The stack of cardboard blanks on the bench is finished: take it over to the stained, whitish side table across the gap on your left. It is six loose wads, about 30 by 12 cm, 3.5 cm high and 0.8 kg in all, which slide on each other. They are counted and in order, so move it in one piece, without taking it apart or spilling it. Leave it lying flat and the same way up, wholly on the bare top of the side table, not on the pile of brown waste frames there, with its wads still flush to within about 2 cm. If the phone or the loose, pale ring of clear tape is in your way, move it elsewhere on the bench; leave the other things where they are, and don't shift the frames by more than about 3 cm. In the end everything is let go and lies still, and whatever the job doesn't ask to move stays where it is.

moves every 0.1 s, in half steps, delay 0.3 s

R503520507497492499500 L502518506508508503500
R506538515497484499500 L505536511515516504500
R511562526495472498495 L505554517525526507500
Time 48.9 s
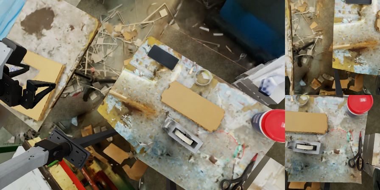C579 R550589196521588542588502452098 L416589274524589538585500447098

R515570535497464497495 L509552527536532508500
R518572542500458496494 L513548536544538507500
R521574548500456496500 L515546546551540507500
R519574549502454495495 L517544549551542507500
R517572549502454495500 L521542550553544506500
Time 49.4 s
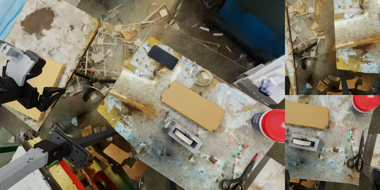C579 R551599198516591539593500463093 L416602274524589539579506439098

R517574549502454495495 L522538551553544506500
R518574547502454495500 L522538551554544505500
R516576548501454497495 L522536551554544505500
R515576546501452497500 L524534551554544503500
R513576546501454497495 L524532551555544502500
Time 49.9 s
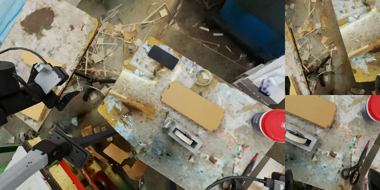C579 R554616204506592538599499487085 L417619278529582550561525424098

R512578543501454497500 L526530550555546502500
R509578542501454497495 L526530550556546504500
R511580541499454498500 L528532549554548505500
R509582542500452500495 L527534547554548505500
R507582541498452501500 L527532547556548504500
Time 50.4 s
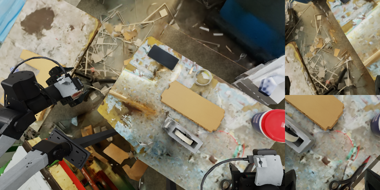C579 R558633211498594535599497512078 L419635282538572558540544419098

R506578543500452500495 L527530547558548503500
R507572547502452499500 L527526547561548504500
R509568551502452499495 L527524547561548504495
R509568551502452499500 L526520545563548504495
R506572550500452500495 L526520545563548504500
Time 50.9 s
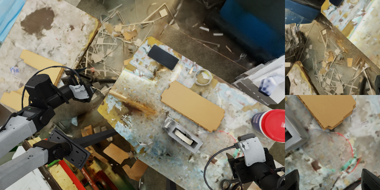C579 R562651216490595528593499537070 L421652287550563559517560422098

R504574544498452501500 L526522541563548504500
R503576542498454501495 L526522539563548504500
R503574538496454502500 L524518542563548504500
R498552525496466502500 L521496539555538500500
R496546521496468502500 L518494531548534501500
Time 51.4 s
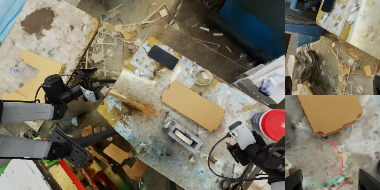C579 R566667225485596523580498560063 L423668291562554557496575434094

R494540516494472502500 L518498521542530502500
R496542517494474502500 L513514516533528501500
R491542508491476504500 L510518509527524502500
R486536502492480506494 L509512505522522501500
R485530500492482506494 L508508503520520500500
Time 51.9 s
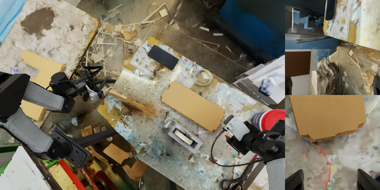C579 R568678231483596520567497574061 L426673298572542556482588457094

R484524498492484506500 L507508501515518500500
R483524496490486507500 L506512499513516499500
R482524495490486507500 L506514498510514498500
R481526495491486508500 L505516496508514499500
R479524492489488509500 L505512496506512499500
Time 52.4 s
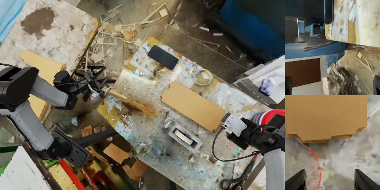C579 R570683233483597518560496580055 L427677300576537553477592469094

R478518490491492508500 L504506494506510498500
R477512488491494508500 L503504492503508497500
R477508488491494508500 L502504490500506496500
R477508488491496508500 L501502493
R476508489491496508500 L501502493
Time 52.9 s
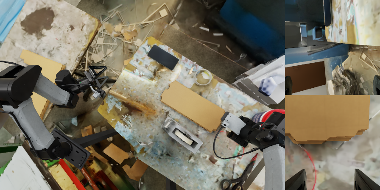C579 R571686234482597516556496583055 L427679301578536551474593474094

R477508488492496508500 L500502496
R484508489494498507500 L500502496
R492504492
hold
hold
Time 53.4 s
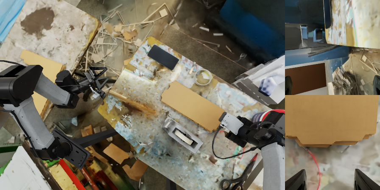C579 R568687233480597513554500584055 L427679300579535550475593475094

R503498503
R503498503
hold
hold
hold
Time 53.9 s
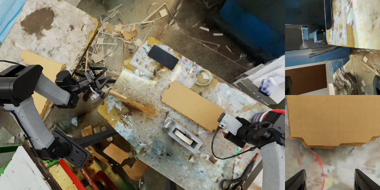C579 R568687233479597512554502584055 L428679299580534549476594475094

R502518504500498500500
R503536507
R506556508500494500500
R507566510502494499500
R507556512504494498500
R508540514505496496500
R503524518507498495500
R499514522507498495500
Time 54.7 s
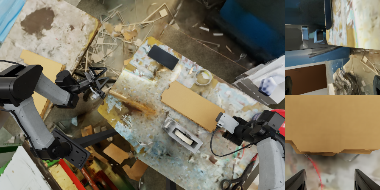C579 R567696233476597509552505585055 L428679299580534549476594475094

R491510524505500496500
R480508524
R475506524
R476504521
R484504513
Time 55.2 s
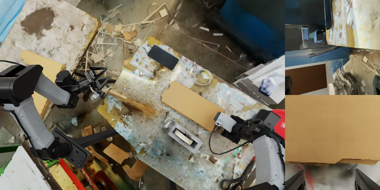C579 R567700234478597510551503586055 L428679299580534549476594475094

R483504512
R480504513
R478504514
R474504516
R470504517
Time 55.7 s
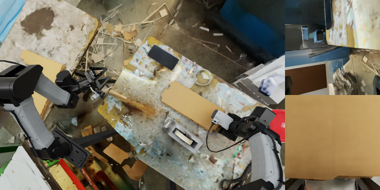C579 R565700236478597511551502586055 L428679299580534549476594475094

R470504515
R471504514
R471504513
R471504514
R471504513
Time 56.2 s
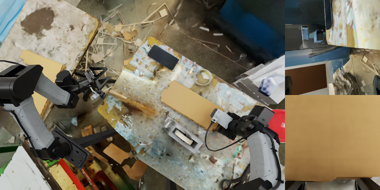C579 R565700237479597511553502585055 L428679299580534549476594475094

R471504514
R471504513
R471504513
R472504512503496503500
R472504512503496503500
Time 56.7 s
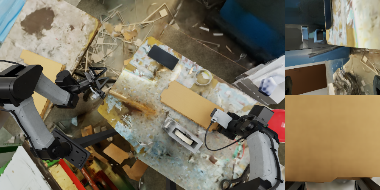C579 R565700237480597510553502585055 L428679299580534550475594475094

R471504513503496503500
R471504513503496503500
R472504512503496503500
R472504512503496503500
R471504513503496503500
R471506513503496503500
R471506513503496503500
R471506513503496503500
R470506515503496503500
R468506516503496503500
R468506516503496503500
R468506516504496505500
R466506517504496505500
R466506517504496505500
R466506517504496505500
R466506517504496505500
R466506517504496505500
R466506517504496505500
R466506517504496505500
R466506517504496505500
R466506517504496505500
R466504517504496505500
R466506517504496505500
R466506517504496505500
R466506517504496505500
R466506517504496505500
R466506517504496505500
R455504522506494508500
R446500526507492512500
R437500531507490512500
R429500537507490512500
R423500539507492512500
R420502541508492514500
R417504540506492515500
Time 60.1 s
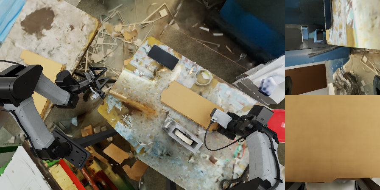C579 R565700237481598510553502585055 L428679299580534550475594475094

R417506536507494517500
R422506531507494517500
R425506528507494517500
R435508521504496515500
R444508517504496515500
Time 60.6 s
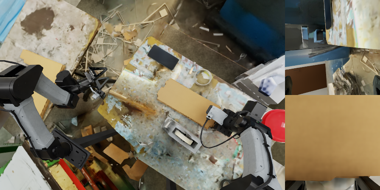C579 R561699241482598510551501586055 L428679299580534550475594475094

R451510512504498515500
R456510510504498514500
R456510510506498513500
R456510510504498514500
R456510510504498514500
R456510510504498514500
R456510510504498514500
R456510510504498514500
R456510510504498514500
R456510510504498514500
R456510510504498514500
R456510510504498514500
R456510510504498514500
R456510510504498514500
R456510510504498514500
R456510510504498514500
R500500500500500500500
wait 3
R496504502502500504500
R496506502503500507500
R494506501505500511500
R490508502506500513500
R485508506504500514500
R480508509503500512500
R480508509502500510500
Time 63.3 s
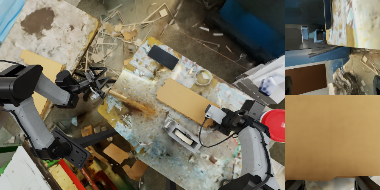C579 R560699242482598510551501586055 L428679299580534550475594475094

R480508509504500509500
R482508508504500509500
R482508508504500509500
R482508508504500509500
R482508508504500509500
R482508508504500509500
R482508508504500509500
R482508508504500509500
R482508508504500509500
R482508508504500509500
R482508508504500509500
R482508508504500509500
R482508508504500509500
R489508505504500509500
R494508501504500509500
R499508498504500509500
R504508494503498507500
R504508494502498506500
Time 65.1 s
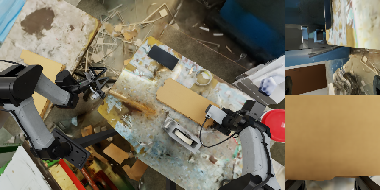C579 R560699242480597510552501586055 L428679299580534550475594475094

R509508492
R515510489
R516510487
R516510487
R516510487
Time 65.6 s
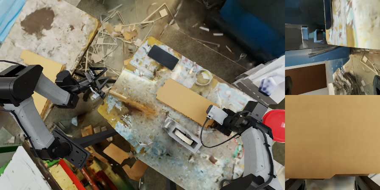C579 R560699242477596513552501585055 L428679299580534550475594475094

R516510487
R516510487
R514510487
R515510489496500495500
R515510489496500495500
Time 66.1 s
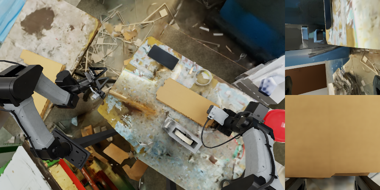C579 R560699242475596514552501586055 L428679299580534550475594475094

R513510490495502493500
R513510490495502493500
R513508490495502493500
R513508490495502493500
R513508490495502493500
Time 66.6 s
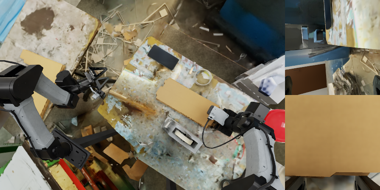C579 R560699242474595514550501587055 L428679299580534550475594475094

R513508490495504493500
R511508491496502495500
R511508491496502495500
R509508492496502495500
R509508492496502495500
R509508492496502495500
R509508492496502495500
R509508492496502495500
R509508492496502495500
R509508492496502495500
R509508492496502495500
R509514492495504493500
R509518492492506492500
R504518494492506492500
R501518497492506492500
R497518499492506492500
R492518501492506492500
R486518504495506493500
R485518504493504494500
R484518503494504496500
R484518503496502495500
R486520502
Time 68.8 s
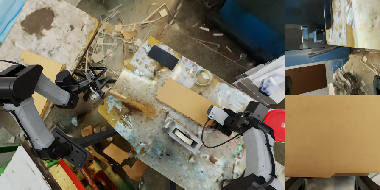C579 R560699242475596513551502586055 L428679299580534550475594475094

R486518502
R486520502
R486520502
R486520502
R486520502
R486520502
R486520502
R486520502
R486520502
R486520502
R476522506497500499500
R465524509497498503500
R454524515
R445522519501498506500
R437522525501496506500
R426522532503496507500
R416522538503496507500
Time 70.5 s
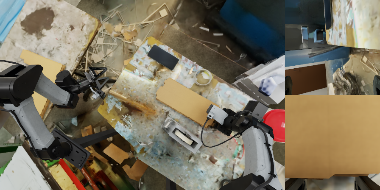C579 R560699242476596512552502585055 L428679299580534550475594475094

R404522546504496509500
R394522552507494512500
R384522559511492515500
R373522565512490519500
R375522564516490522500
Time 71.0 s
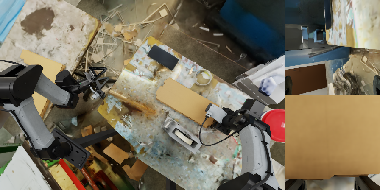C579 R560699242481598508554503584055 L428679299580534550475594475094

R368522568517488523500
R364522567516490526500
R366522564516492526500
R368522563516494526500
R368522563514496527500
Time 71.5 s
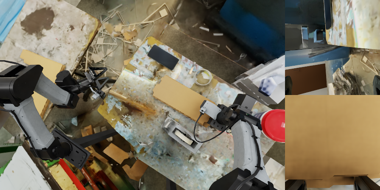C579 R555699246486599507553502585055 L428679299580534550475594475094

R367522561514496527500
R367522561514496527500
R370524558514494527500
R376524551512494528500
R388524544512496528500
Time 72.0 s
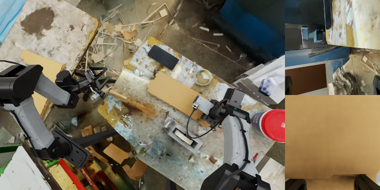C579 R548699251486599508553500585055 L428679299580534550475594475094

R403526533510496524500
R415526526508498523500
R423528522507498521500
R427528518506498519500
R431528517505498517500
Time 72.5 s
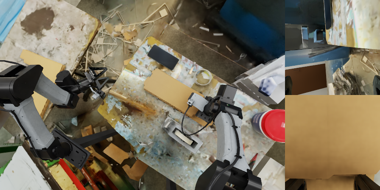C579 R544699255486599509552500585055 L428679299580534550475594475094

R436530512503500516500
R438530512503500516500
R438530512503500516500
R436530512503500516500
R436530512503500516500
R438530512503500516500
R438530512503498516500
R436530512503498516500
R436530512503498516500
R436530512503498516500
R436530512503498516500
R436530512503498516500
R438530512504498515500
R438530512504498515500
R438530512504498515500
R500500500500500500500
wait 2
R496502502
R506494498504500505500 L519496503488500507500
R515484494506500508500 L535494507476498515500
R531478480507500512500 L553484512466496521500
R543470468509500516500 L564476518461498526500
R562464452508502514500 L561488515454494529500
R574456444507502512500 L553502506444490531500
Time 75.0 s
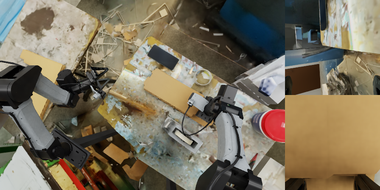C579 R544699255483598510552500585055 L430680299578541547472591468094

R579448440507502510500 L550514494438488533500
R580442437506502508500 L549514488438488533500
R571438441506500508500 L550512485439488535500
R561432450508498508500 L549510483441490534500
R536432473507496506500 L550512481443490535500
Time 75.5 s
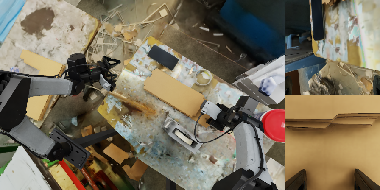C579 R554699246472595515553502585055 L444676304571562534458576449094

R514434496509496505500 L548524475441490536500
R498434516510496502500 L545546463438490538494
R495434524512496502500 L542558456436490538494
R498436525511498500500 L520546456450492530500
R499436524511498500500 L517536458455492526500
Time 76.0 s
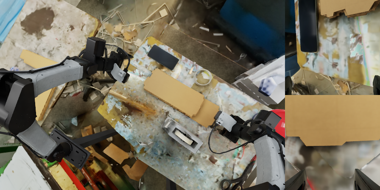C579 R565699235469594514555506583055 L458675307558580516449551431092

R501438523510498498500 L516528461460494524500
R506444524510500498500 L525526472464494522500
R507462517507500497500 L521522473471496519500
R506484508 L516518467473498518500
L513516468476498515500
